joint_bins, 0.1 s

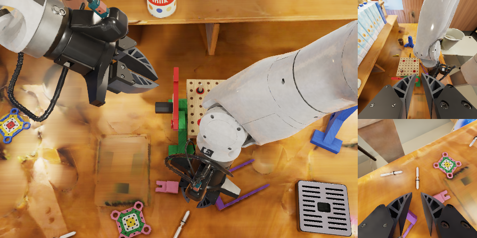R joints 34 -93 -65 -109 56 -21 27, 233 -4 63, -37 22 -90, 51 86 0, 21. L joints -54 -34 45 -108 -79 23 -58, 360 74 350, -1 -69 -72, -100 1 1, 22. Camera 94 39 784, 42 -1 -91, -4 -100 0

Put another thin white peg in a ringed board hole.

125 126 128 128 127 130 126 63 128 128 128 128 128 128 128 58
